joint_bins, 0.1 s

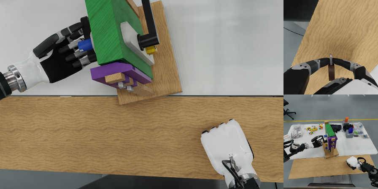R joints 21 -40 17 109 -124 8 -29, 261 -164 45, -7 6 -100, 82 56 -2, 3, tips -4 124 201, -4 149 205, -13 120 143, -34 125 144, -52 130 146. L joints -42 37 -23 -82 -41 5 12, 477 105 228, 59 -73 34, 37 -14 -92, 27, tips 10 112 206, 12 160 211, 20 119 144, 41 125 145, 59 131 146. Camera 317 -162 859, 6 22 -97, 12 -97 -21

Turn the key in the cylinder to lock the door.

127 131 132 128 142 130 129 0 128 128 128 128 128 128 128 128 128 128 128 128 128 128 128 133 134 129 125 135 120 126 81 128 128 128 128 128 128 128 128 128 128 128 128 128 128 128
